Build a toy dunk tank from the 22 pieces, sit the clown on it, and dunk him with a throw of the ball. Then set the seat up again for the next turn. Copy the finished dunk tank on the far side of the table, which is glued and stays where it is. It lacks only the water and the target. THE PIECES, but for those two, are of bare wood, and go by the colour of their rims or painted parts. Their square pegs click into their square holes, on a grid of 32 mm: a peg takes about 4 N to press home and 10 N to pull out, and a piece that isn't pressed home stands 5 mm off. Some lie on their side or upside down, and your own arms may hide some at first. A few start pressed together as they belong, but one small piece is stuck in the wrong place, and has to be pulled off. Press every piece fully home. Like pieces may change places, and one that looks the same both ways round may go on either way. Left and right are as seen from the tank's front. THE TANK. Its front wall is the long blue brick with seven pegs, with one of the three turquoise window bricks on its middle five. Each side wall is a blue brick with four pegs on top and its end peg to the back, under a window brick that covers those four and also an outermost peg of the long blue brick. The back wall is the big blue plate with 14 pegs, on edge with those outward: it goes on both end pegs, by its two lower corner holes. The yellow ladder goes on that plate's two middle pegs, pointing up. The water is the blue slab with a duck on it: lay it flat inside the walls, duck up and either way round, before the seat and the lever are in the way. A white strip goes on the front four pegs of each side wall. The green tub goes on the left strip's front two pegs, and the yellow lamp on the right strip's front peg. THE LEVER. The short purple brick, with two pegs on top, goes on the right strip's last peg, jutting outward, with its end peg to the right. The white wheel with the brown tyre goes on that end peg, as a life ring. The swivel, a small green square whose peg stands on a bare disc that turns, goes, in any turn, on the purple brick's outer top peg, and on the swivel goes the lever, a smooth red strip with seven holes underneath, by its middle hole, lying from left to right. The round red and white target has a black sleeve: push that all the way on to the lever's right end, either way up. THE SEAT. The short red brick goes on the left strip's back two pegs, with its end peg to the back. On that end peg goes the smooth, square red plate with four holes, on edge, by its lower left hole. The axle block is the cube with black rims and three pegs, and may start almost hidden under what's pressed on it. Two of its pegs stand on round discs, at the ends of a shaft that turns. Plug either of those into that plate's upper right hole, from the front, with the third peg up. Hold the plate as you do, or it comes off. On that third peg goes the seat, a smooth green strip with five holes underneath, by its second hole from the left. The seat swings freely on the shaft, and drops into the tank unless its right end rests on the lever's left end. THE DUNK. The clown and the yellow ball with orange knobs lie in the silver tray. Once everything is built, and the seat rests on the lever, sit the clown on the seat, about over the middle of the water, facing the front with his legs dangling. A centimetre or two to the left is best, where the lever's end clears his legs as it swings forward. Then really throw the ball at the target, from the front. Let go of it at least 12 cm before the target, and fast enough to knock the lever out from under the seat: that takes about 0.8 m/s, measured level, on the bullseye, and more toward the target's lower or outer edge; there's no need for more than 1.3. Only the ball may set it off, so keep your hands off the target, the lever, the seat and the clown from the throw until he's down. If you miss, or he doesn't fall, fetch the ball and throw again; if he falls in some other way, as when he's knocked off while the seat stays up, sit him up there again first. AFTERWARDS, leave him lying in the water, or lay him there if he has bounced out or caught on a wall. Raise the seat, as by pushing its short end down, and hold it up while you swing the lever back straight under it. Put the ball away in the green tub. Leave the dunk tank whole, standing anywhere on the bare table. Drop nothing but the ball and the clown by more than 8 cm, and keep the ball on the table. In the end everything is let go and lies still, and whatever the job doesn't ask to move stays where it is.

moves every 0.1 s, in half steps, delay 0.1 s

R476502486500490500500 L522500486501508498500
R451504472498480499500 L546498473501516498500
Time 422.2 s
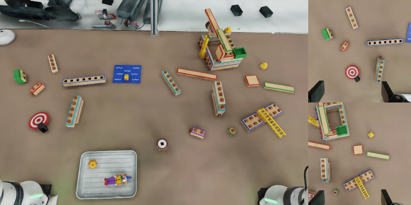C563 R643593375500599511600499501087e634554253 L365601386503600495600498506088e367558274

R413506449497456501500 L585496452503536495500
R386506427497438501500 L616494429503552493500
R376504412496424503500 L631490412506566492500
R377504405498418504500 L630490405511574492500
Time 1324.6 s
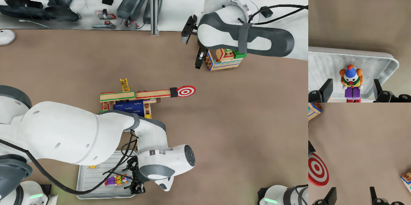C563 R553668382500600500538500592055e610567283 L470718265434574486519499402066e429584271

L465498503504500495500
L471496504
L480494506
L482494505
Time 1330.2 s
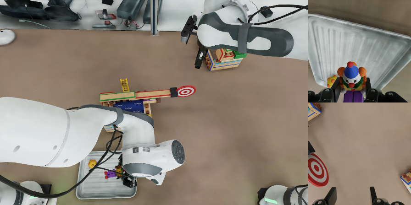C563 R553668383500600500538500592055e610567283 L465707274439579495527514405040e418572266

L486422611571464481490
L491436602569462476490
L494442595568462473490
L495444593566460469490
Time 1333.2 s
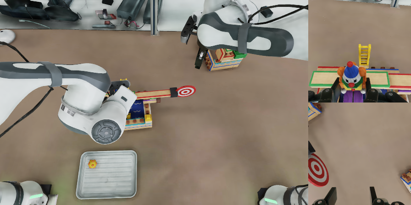C563 R553668383500600500538500592055e610567283 L465678346491572569599499513040e388556259

L507506503
L504502497
L502496496
L498492495
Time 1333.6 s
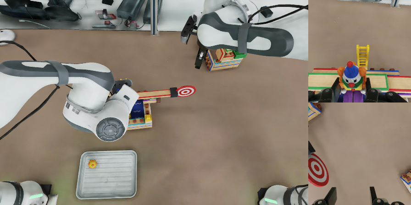C563 R553668383500600500538500592055e610567283 L466679348491572569599500513040e391557261

L498492495
L498492495
L496492494
L496492494
L496492494
L496492494
L496494498504500502490
L496494505505500503490
L494496508507500503490
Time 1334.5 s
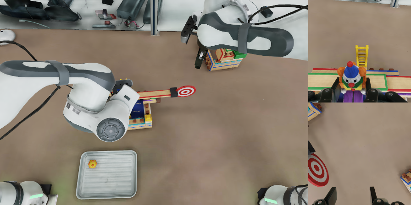C563 R553668383500600500538500592055e610567283 L466679348491572569599500513040e391557261

L493500510509500504490
L494502513508502506490
L496504513508502506490
L497506510505500504490
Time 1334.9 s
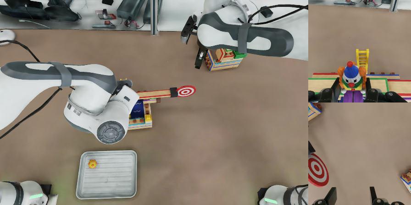C563 R553668383500600500538500592055e610567283 L465679350491569572599501512040e392558262

L499508506
L498508504
L498508504
L498506504
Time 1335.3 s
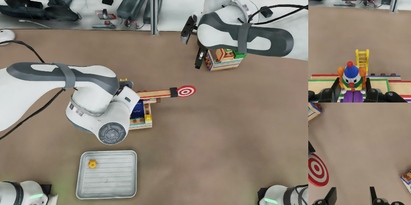C563 R553668383500600500538500592055e610567283 L466680351490568573599502512040e393558262

L496502503
L496500503
L496500503
L496498503
L496500503
L496500503
L496500503
L496500503
L496500503
hold
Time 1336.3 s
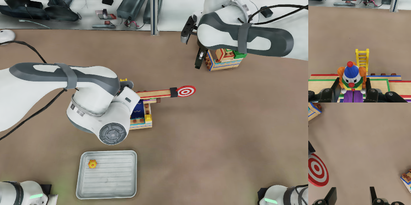C563 R553668383500600500538500592055e610567283 L465681351490568573599502512040e393558263

hold
hold
hold
R480506482500500500494 L500498500500500500524
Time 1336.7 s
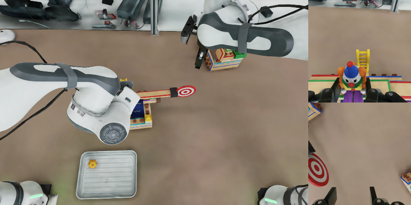C563 R553668383500600500538500592055e610567283 L465681351489567573599503512040e394558263

R461510466501498503494 L500498500500500500524
R429520435500496504495 L500498500500500500524
R407528413502496505500 L500500500500500500520
R387534393503494508500 L501482479500500500508
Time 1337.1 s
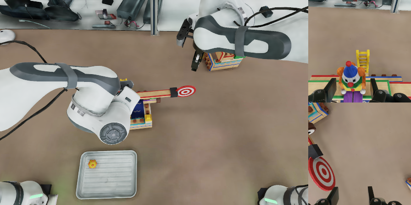C563 R546669378499600499536501593049e609567282 L465681351489567573599502512060e394558263

R380536380503494508500 L505464458
R382534377504492511500 L497422447497498496500
R385530376503492512500 L485382439493494492500
R388528377503490512500 L456346459485486484500
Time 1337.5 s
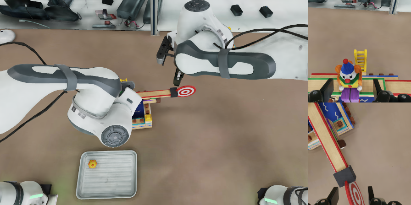C563 R526675362496600499530502595049e605567279 L467677349489567573599501513064e391558261

R390526378503490512500 L426328478479482479500
R389528380504490515500 L384350502472474471500
R386530381504490515500 L351384519465468466500
R386534383504490515500 L328438530461464461500
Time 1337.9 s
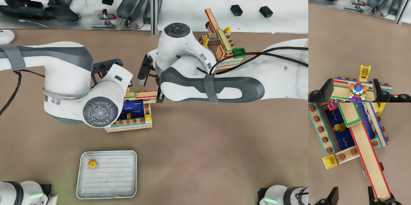C563 R507679343490600499522503598049e601567275 L460653350488574567596492526064e377554252

R382538385502490514500 L324476533459464460500
R378542388502488514500 L333500533459462460500
R377546392502488514500 L343510531459460460500
R374546393505488513500 L353510534460460463500
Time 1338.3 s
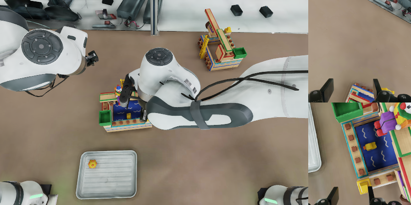C563 R489684325483599499514503599049e595569273 L432647360488586549585483551064e362553247

R371544395505490513500 L358506536462458464500
R367542398506490512500 L360500541462458468500
R365544402507490512500 L362494547463456471500
R363544403508490511500 L366500553463456476500
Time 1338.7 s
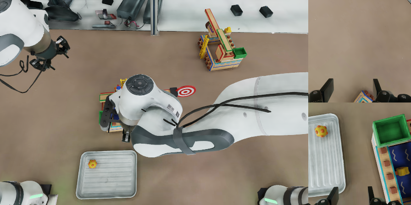C563 R471689306477597498507504600049e587574271 L407649368492595529565483574064e358554248

R363546403508490511500 L369510564463458480500e553498570
R368546410507492508500 L395548561466462484500
R374544417507494508500 L421580558470466488500
R395552445508496506500 L454600545475476492500
